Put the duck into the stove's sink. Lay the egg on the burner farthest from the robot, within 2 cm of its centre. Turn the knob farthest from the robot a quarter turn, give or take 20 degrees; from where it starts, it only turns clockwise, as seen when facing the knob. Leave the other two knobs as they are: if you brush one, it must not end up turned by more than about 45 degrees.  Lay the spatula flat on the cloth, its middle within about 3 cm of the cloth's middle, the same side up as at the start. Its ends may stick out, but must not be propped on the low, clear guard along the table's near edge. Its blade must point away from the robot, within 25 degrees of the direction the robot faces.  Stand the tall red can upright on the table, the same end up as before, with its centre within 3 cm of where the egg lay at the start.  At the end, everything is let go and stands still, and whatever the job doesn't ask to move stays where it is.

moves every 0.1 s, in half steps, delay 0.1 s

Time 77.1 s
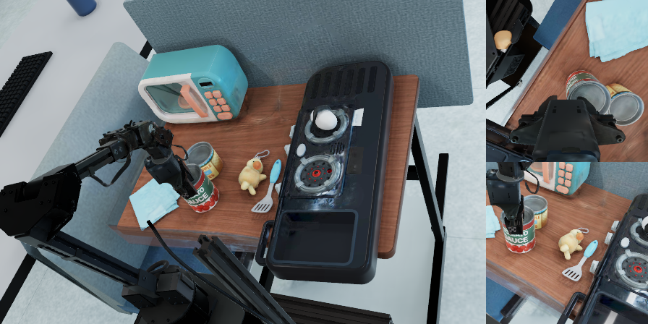C544 R400662393493600501534504406027

R561460522504466499524
R584484531502452500524
R591516533502450498513
R589542532500452498500
R565552523502470498500
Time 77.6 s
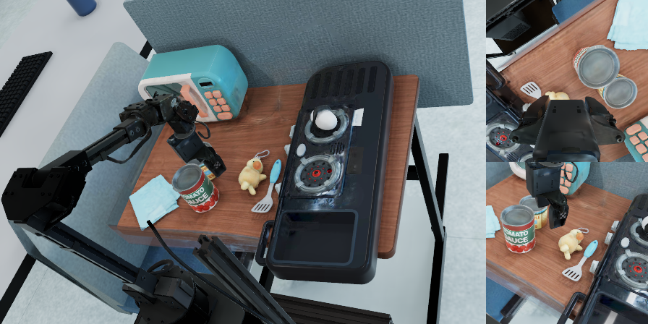C544 R419661400494600501572505431050

R542556515502484498500
R518542502498492500500
R505530493
R501512496
R503504496
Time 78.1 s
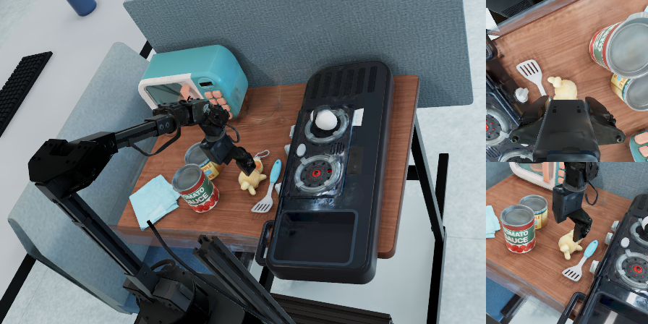C544 R424669403496600502577505436050

hold
hold
hold
hold
hold
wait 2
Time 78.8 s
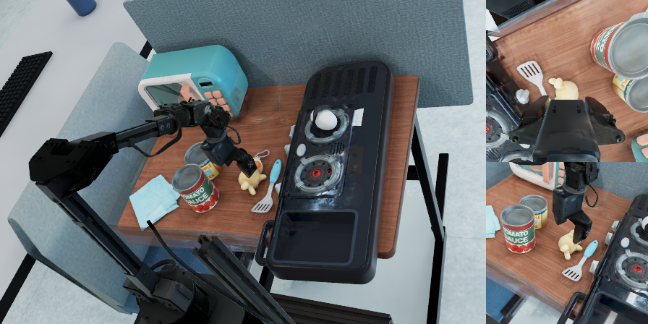C544 R425669402496600502577505436050

hold
R498510500498498500500
R496522499
R496544499494496499500
R494560499490494498500
R496552497492496500500
R495536497
